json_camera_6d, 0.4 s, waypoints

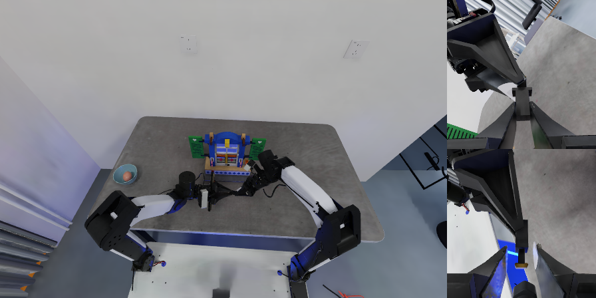R 62 180 764, -74 52 42, 37 -20 91, 24. L 24 180 774, 98 6 16, -10 96 25, 13. Camera 890, 1 -64 -77
{"right": {"position": [0.062, 0.180, 0.764], "rotation": [-0.561, -0.826, 0.043, 0.371, -0.204, 0.906], "gripper": 0.024}, "left": {"position": [0.024, 0.180, 0.774], "rotation": [0.143, 0.267, -0.953, -0.101, 0.962, 0.255], "gripper": 0.013}}

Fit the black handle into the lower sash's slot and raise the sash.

{"right": {"position": [0.095, 0.159, 0.751], "rotation": [-0.539, -0.842, 0.003, 0.375, -0.237, 0.896], "gripper": 0.024}, "left": {"position": [0.024, 0.178, 0.778], "rotation": [0.171, 0.242, -0.955, -0.059, 0.970, 0.235], "gripper": 0.000}}
